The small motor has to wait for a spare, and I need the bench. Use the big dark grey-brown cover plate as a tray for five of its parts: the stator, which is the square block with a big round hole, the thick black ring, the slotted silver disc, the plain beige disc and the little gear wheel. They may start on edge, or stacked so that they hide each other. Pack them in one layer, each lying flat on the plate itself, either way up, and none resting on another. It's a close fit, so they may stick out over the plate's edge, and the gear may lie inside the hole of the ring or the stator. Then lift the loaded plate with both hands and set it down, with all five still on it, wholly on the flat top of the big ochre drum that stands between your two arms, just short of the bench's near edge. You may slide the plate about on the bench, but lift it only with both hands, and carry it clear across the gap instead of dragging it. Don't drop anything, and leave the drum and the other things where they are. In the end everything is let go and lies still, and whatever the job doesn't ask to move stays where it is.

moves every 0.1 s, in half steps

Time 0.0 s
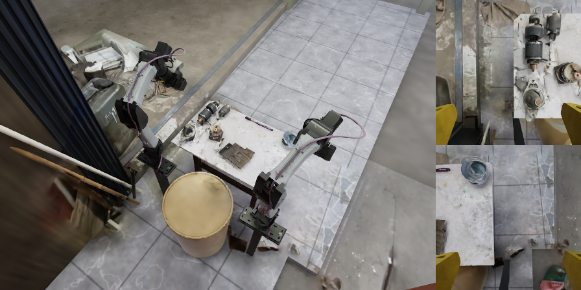C554 R598715402524589539583502445095 L448716499525588540586499448094

L512510495497500501500
L523518490495498502500
L551544477486496501484
L572564466479490500484
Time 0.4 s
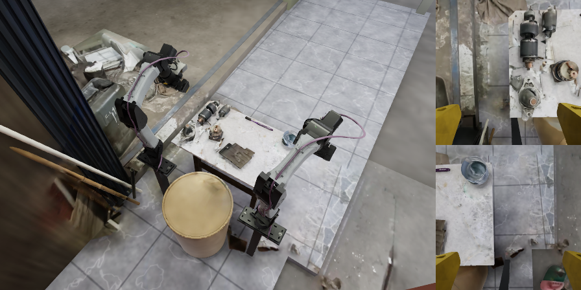C554 R598715402524589539583502445095 L454720496525590537584498447083

L589584459476486503477
L599592457473480504484
L605596460476476508477
L605596463479472509484
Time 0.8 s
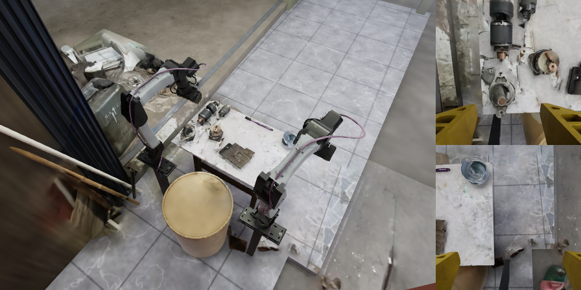C554 R598715402524589539583502445095 L471734487521595523585494448053

L604596462485472512487
L604594462491472513495
L598592464494472515500
L593590465496472516500
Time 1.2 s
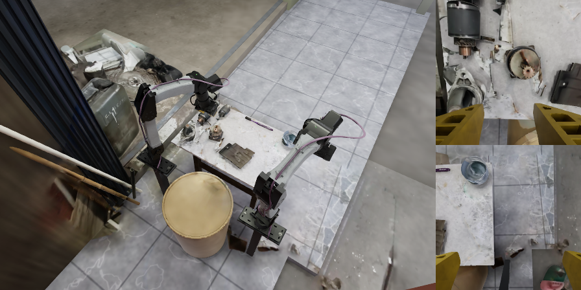C554 R598715402524589539583502445095 L490750479511598517588498453045

L565584480499476511500
L543574491501480507500
L520552501504484502500
L502546505504488502500
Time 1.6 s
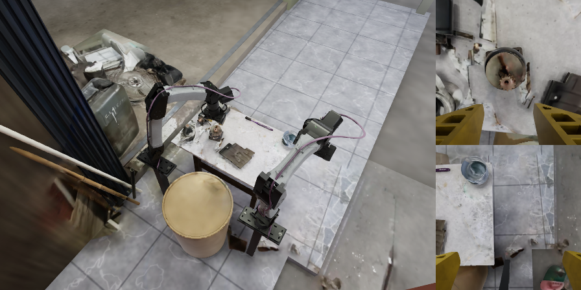C554 R598715402524589539583502445095 L498761476508598517591500459045

L494534503503492504500
L494522503502494505500
L494510503502496505500
L490508502501496507500
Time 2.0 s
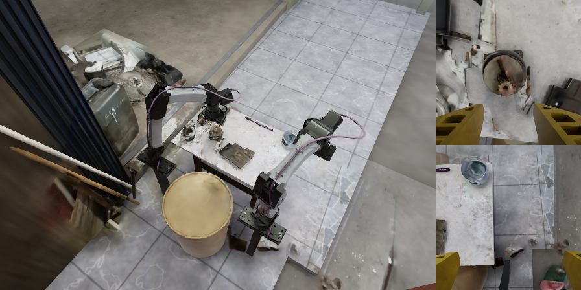C554 R598715402524589539583502445095 L499764477509598518592499461045

L489508499501496507500
L489510499500498509500
L489508499501498507500
L492506498499500506500
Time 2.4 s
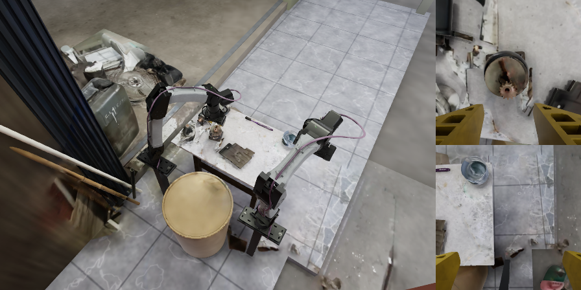C554 R598715402524589539583502445095 L498764477507598519593501462045

L495502497
L495500497
L496500498
hold
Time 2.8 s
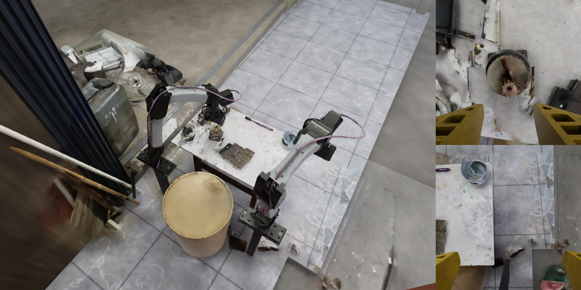C554 R598715402524589539583502445095 L498765477506598519593502462045

hold
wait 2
L503508499496500498500
L503518499493500496500
L504538500489500494500
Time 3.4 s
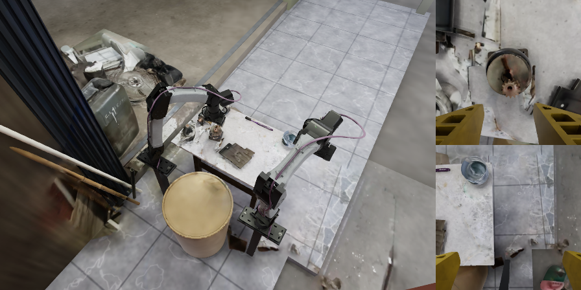C554 R598715402524589539583502445095 L497766476505598518593502462045

L505556496486502493500
L504560497488502493500
L507552499492502494500
L512536502497502492500
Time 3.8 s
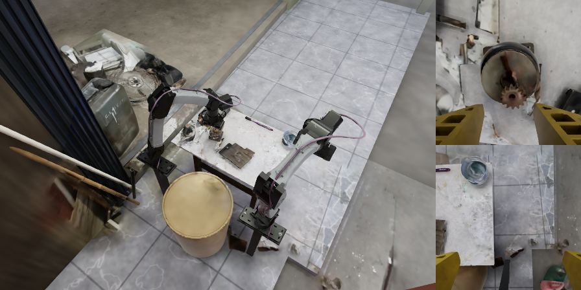C554 R598715402524589539583502445095 L496774476505599513593501463045

L512528502497502492500
L510518503499502493500
L508512502498502495500
L504508500
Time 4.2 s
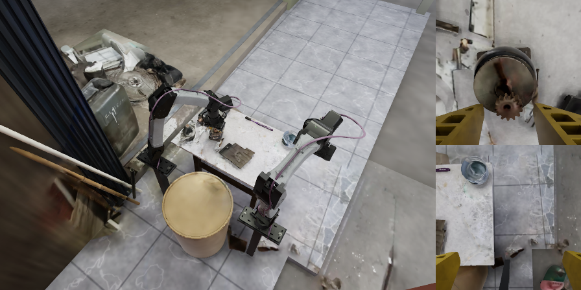C554 R598715402524589539583502445095 L498776476507599514593499463045

L503506499
L501506498
L501506498
L501506498
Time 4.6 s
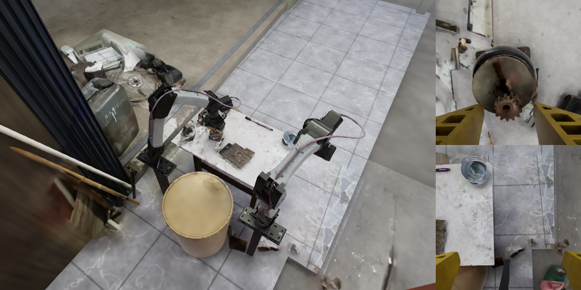C554 R598715402524589539583502445095 L498777476507599513593498462045

hold
L499502502498500499467
L499500502498500499467
L500500500500500500483
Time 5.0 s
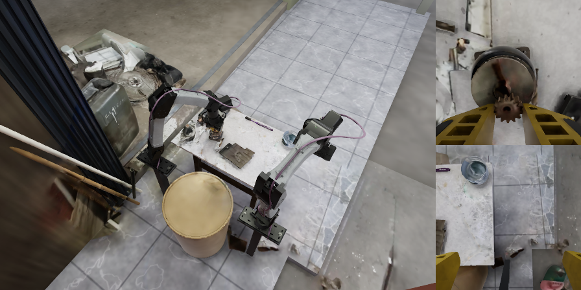C554 R598715402524589539583502445095 L498777476508599512592497462024

L500500500500500500488
L501486498500500500488
L499474497500500500488
L500442500
L502410501
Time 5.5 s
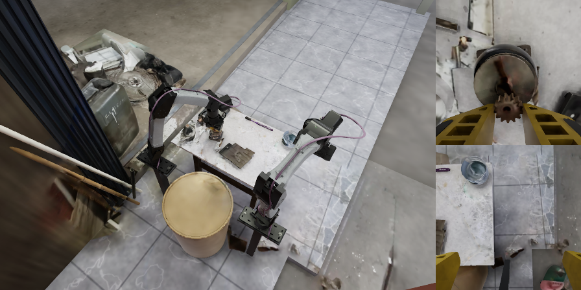C554 R598715402524589539583502445095 L498775476507599511593498462024

L531410485501520498490
L551428463500540500490
L578480433499566506490
L601530411495588513490
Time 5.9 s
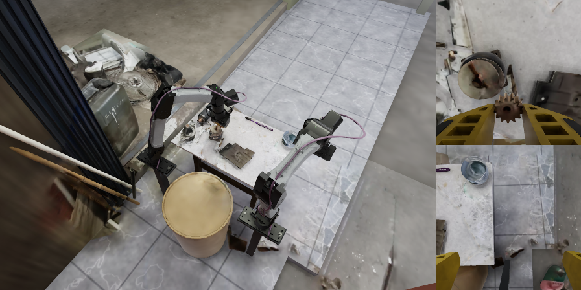C554 R598715402524589539583502445095 L508766471511599511583497444024

L611560405496598516490
L615560411496600512490
L601542429497588505490
L586528444497578501490
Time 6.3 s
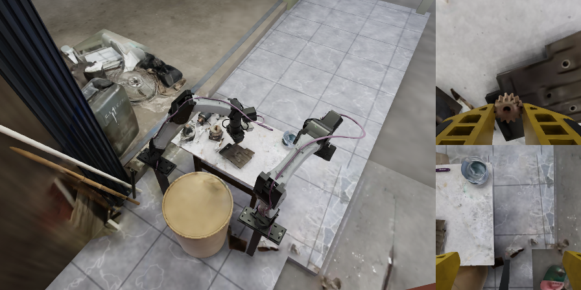C554 R598715402524589539583502445095 L526778458507600504547500412024

L553522464500552500490
L526522477500530500490
L511510488500514500490
L510502494499508497490
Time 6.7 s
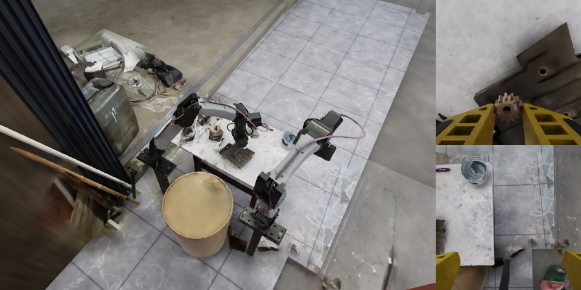C554 R598715402524589539583502445095 L530782454507600503532501405024

L507500495
L507500495
L505500494
L505500494
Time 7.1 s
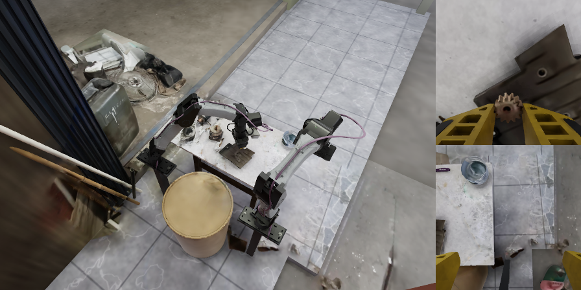C554 R598715402524589539583502445095 L531782454507600503531500405024

L504500497
L504500497
L504498497
L503498499
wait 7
L501506498
L500514496
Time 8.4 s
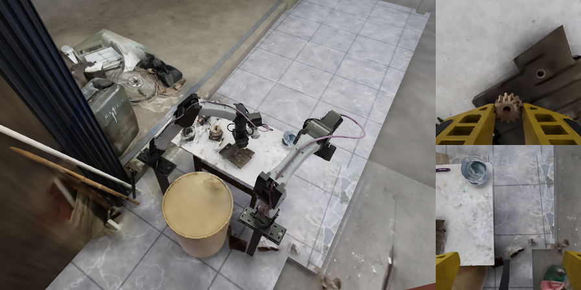C554 R598715402524589539583502445095 L531782454508600502530500405024

L497524496
L493534496
L490536497
L490534497
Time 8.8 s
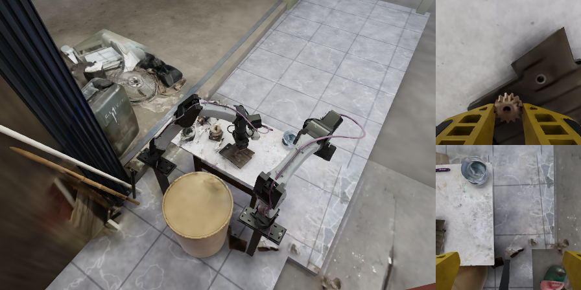C554 R598715402524589539583502445095 L532785454509600502530500405024

L492524498
L491516500
L489512499
L489512499
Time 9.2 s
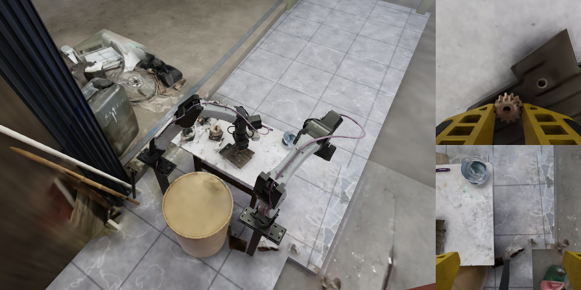C554 R598715402524589539583502445095 L532786454509600502530500405024

L488512498
L488512498
L488510498
L493506501
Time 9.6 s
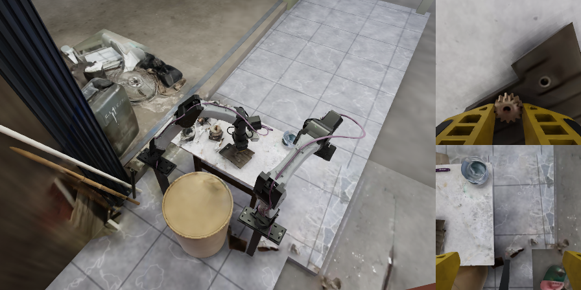C554 R598715402524589539583502445095 L531787453508600502530500405024

L496502500501498503514
L500500500502498501510
L500500500502498501507
hold
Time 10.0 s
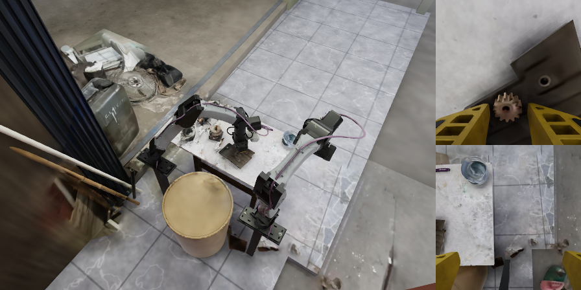C554 R598715402524589539583502445095 L531787453508600502530500405034

L501486503
L501472503
L499440502
L501410503
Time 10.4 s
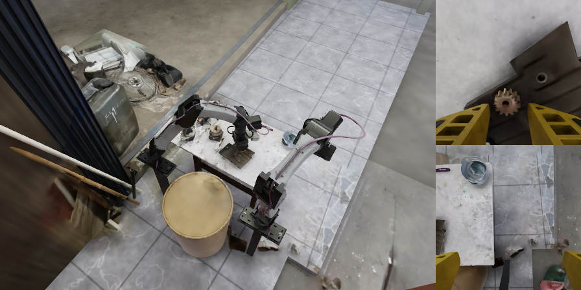C554 R598715402524589539583502445095 L531784453507600502530500405034

L473396522500496496512
L442394542501492494512
L397404572503486490527
L374410601506482485521
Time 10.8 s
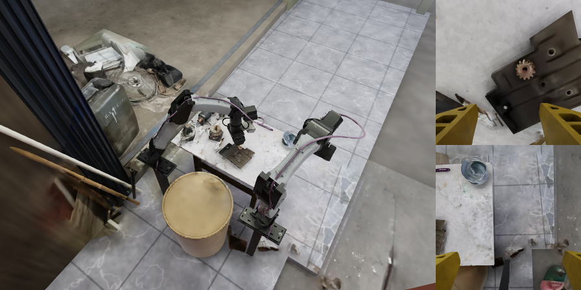C554 R598715402524589539583502445095 L522773459508600503536500407060

L371422613508482481519
L386430609511486479510
L416460587511492479506
L435488568509498482500
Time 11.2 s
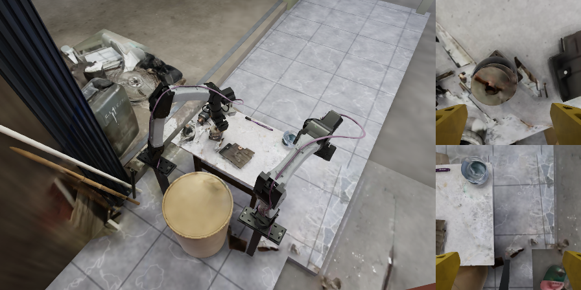C554 R598715402524589539583502445095 L501766477512599507548500412075

L467510537507502486500
L494518520507506488500
L511502508507508488500
L516486508505506487500
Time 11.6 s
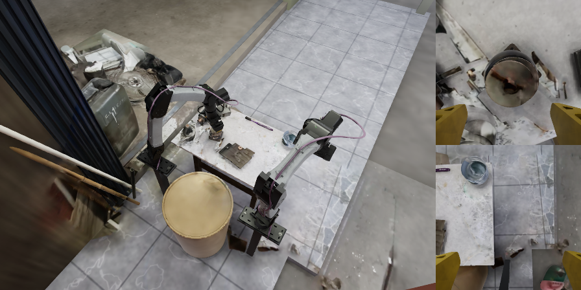C554 R598715402524589539583502445095 L497771480513599508549501413075

L512480507504504488500
L509480505503504490500
L508480502505504491500
L506482501505504491500
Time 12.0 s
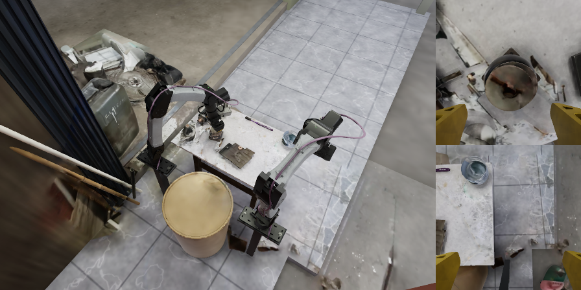C554 R598715402524589539583502445095 L498771480515598509548501412075

L504482502504504493500
L502484501503502495500
L500492500
hold
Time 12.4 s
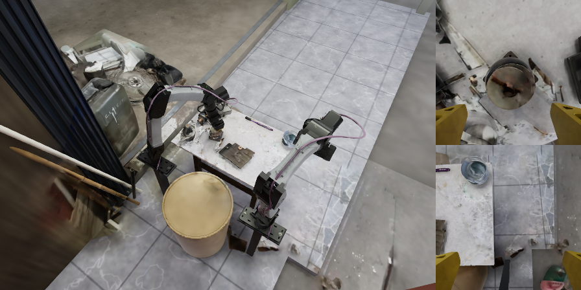C554 R598715402524589539583502445095 L498768480518598510547500411075

hold
hold
L500510500
L500520500
L500538500
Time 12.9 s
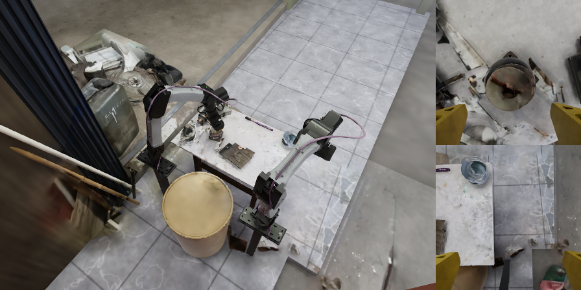C554 R598715402524589539583502445095 L498770480518598510546500411075

L500554500
L503556504
L506554505
L511544506
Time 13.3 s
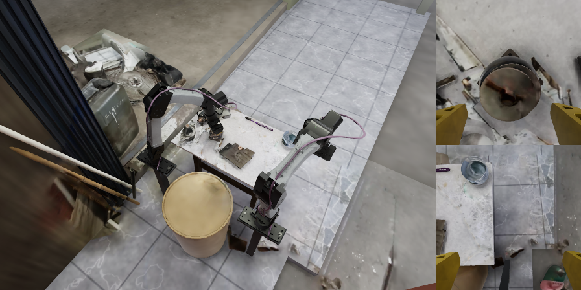C554 R598715402524589539583502445095 L497776479519598510546501411075

L509542505
L505534503
L503526504
L501522503
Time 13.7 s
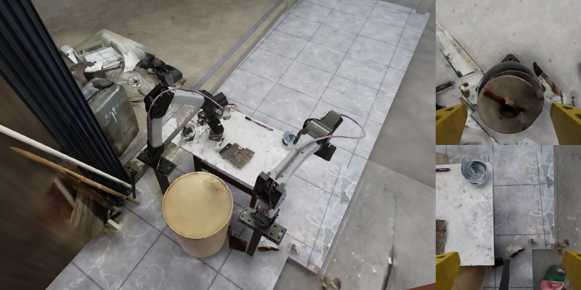C554 R598715402524589539583502445095 L498778480520597511546501411075

L500520500
L498522499495500504500
L496522498495500504500
L498518499
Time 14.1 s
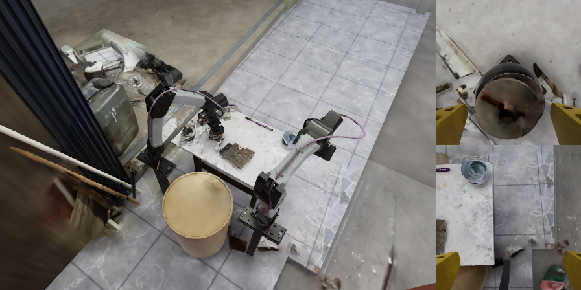C554 R598715402524589539583502445095 L499780480519598510546500411075

L498510499
L500502500499500502468
L499498502500500500468
L499498502500500500484
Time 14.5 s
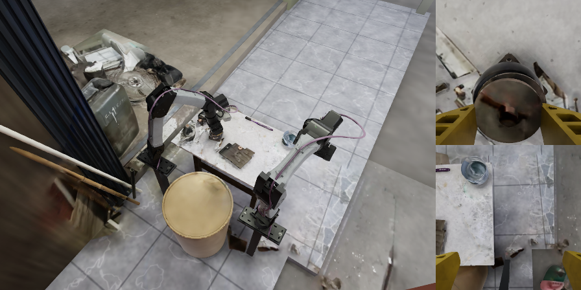C554 R598715402524589539583502445095 L498781480519598509546500411052

L499498502500500500492
L500486500500500500492
L499472502500500500492
L499440502
L501408503
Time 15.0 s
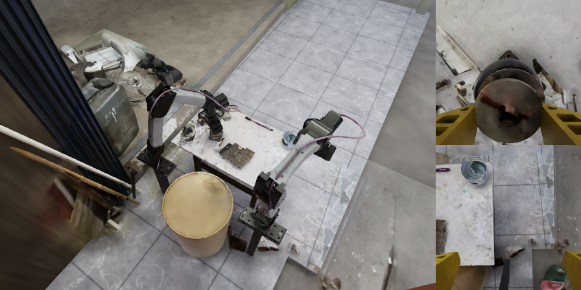C554 R598715402524589539583502445095 L498778480517598508546500411052

L528408476502508496490
L547420446501518498490
L574460406500530500490
L593496379499538502490
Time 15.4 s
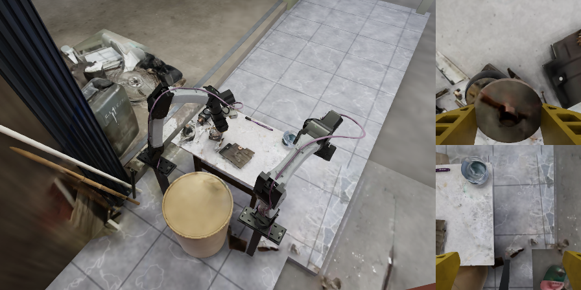C554 R598715402524589539583502445095 L508768471521598508534500406052

L601526377497538505490
L604538380497536505490
L609530388499534502490
L611520389498534499490
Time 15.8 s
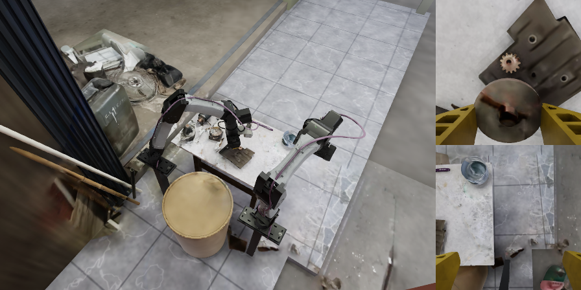C554 R598715402524589539583502445095 L526776451518598501511500401052

L596516404499530497490
L579518419500528500490
L544522451499518502490
L524524472499510502490
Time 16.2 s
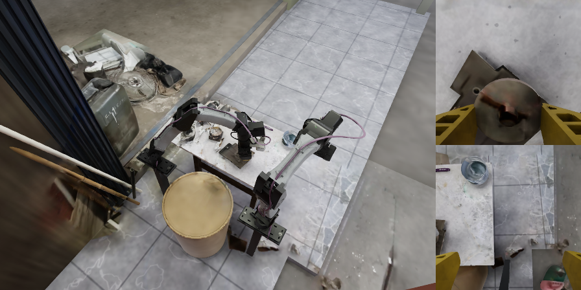C554 R598715402524589539583502445095 L538781438518598498496499400052

L506514489
L505504496
L505498496
L505498498
L506498497
L505498496
L506498497
L504498500
L504498500
L504496500
L503496499
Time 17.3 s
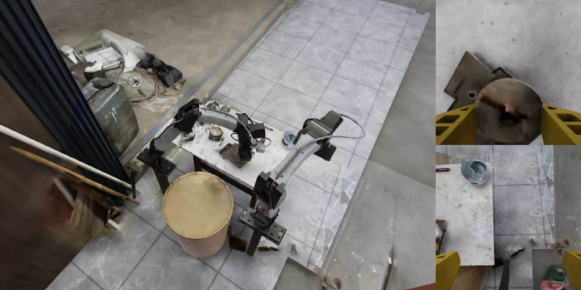C554 R598715402524589539583502445095 L539782437518598498496499400052

hold
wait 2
L499508502
L497518501
L497528501
